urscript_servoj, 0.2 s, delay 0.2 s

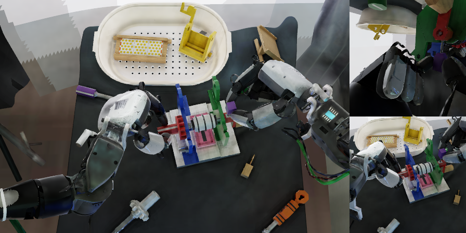R joints -38 -60 70 -6 30 -7, 458 -58 125, -28 89 -36, -95 -30 -2, 15, tips 16 94 78, 17 54 82, 20 76 14, 36 76 4, 53 77 -6. L joints 33 -61 40 -81 -52 93, 415 74 83, 24 -91 -35, 95 29 -10, 17, tips 43 -91 60, 38 -47 63, 22 -65 6, 36 -66 -10, 51 -64 -22. Camera 148 15 843, 36 5 -93, 8 -100 -2
servoj([-0.6562, -1.0508, 1.2302, -0.1034, 0.5322, -0.1201]) # right
rq_move(215) # right
set_thumb([0.016, 0.094, 0.078]) # right
set_index([0.017, 0.054, 0.082]) # right
set_middle([0.020, 0.076, 0.014]) # right
set_ring([0.036, 0.076, 0.004]) # right
set_little([0.053, 0.077, -0.006]) # right
servoj([0.5797, -1.0581, 0.6977, -1.4169, -0.9088, 1.6306]) # left
rq_move(210) # left
set_thumb([0.043, -0.091, 0.060]) # left
set_index([0.038, -0.047, 0.063]) # left
set_middle([0.022, -0.065, 0.006]) # left
set_ring([0.036, -0.066, -0.010]) # left
set_little([0.051, -0.064, -0.022]) # left

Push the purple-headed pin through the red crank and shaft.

servoj([-0.6886, -1.0768, 1.2515, -0.0859, 0.5595, -0.1351]) # right
rq_move(255) # right
servoj([0.5797, -1.0581, 0.6977, -1.4170, -0.9100, 1.6305]) # left
rq_move(255) # left
set_thumb([0.043, -0.092, 0.060]) # left
